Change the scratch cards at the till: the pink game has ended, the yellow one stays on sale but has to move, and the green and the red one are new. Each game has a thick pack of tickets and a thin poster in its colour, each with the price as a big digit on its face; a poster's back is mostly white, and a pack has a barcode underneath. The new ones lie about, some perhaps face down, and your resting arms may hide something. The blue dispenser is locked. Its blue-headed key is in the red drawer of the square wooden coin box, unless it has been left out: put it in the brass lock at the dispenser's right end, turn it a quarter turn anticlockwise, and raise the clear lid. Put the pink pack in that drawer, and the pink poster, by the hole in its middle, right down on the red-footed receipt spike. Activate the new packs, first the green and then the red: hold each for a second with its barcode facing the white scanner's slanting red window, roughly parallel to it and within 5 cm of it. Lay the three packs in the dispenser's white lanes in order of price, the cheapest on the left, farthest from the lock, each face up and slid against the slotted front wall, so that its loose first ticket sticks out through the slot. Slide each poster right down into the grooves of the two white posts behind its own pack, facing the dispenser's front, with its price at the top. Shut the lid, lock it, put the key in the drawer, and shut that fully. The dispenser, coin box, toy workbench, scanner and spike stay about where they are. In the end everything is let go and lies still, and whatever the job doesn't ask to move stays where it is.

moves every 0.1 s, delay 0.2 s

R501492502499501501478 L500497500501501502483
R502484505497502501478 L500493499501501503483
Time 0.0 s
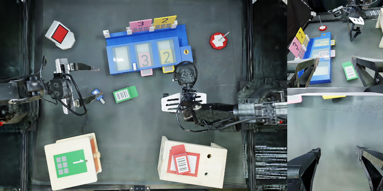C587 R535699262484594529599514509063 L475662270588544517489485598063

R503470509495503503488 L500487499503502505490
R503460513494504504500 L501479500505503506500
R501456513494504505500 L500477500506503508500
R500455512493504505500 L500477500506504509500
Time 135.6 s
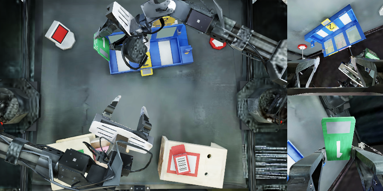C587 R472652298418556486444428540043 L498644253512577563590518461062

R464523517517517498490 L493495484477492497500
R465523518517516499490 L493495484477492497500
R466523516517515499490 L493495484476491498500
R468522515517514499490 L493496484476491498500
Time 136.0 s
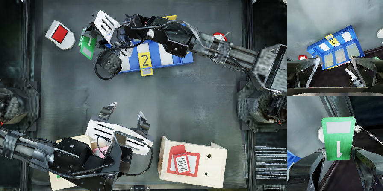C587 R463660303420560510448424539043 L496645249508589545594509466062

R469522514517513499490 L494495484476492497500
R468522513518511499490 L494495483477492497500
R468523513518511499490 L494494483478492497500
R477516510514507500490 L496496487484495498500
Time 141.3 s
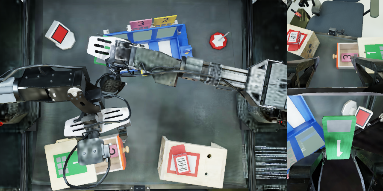C587 R479663299459585533411455507043 L485645226519574435598492520062

R517521503495491480490
R515527505495491478490
R510531506495490478490
R508531507495490479490
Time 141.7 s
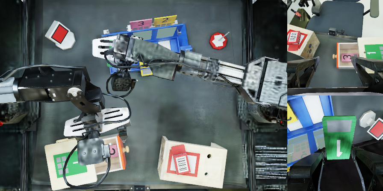C587 R485667299478595524402479494043 L485645226519574435598492520062

R505533502495493482490
R503535496496495485490
R502541496498497490490
R502544498498498494490
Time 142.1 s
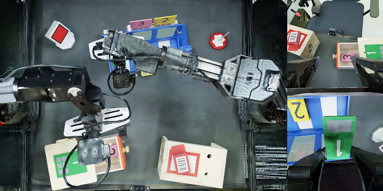C587 R486675299494598519401497486043 L485645226519574435598492520062

R502540499499498496490
R504538502499499496490
R505534505499500496490
R506532506499500496490
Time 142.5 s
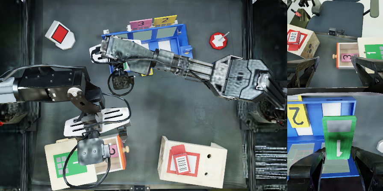C587 R486684299495598519401498485043 L485645226519574435598492520062

R507529506499500496490
R508526507499500496490
R508523507499501497490
R508521507499501497490
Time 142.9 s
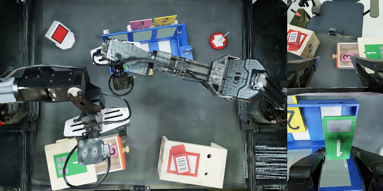C587 R485690299495598519401498484043 L485645226519574435598492520062

R508520507499501496490
R507519505499501496490
R508520504499501496490
R507519504499501497490
